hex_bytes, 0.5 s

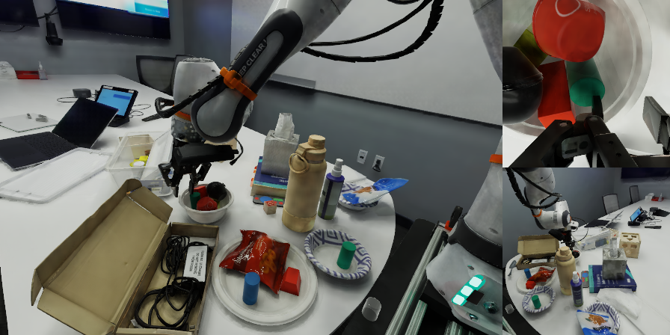R -161 369 579, -14 99 6, -81 -8 -57, 40. Camera 444, 3 44 90, 100 -8 0

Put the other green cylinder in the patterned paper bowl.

81474875493CC778108A0
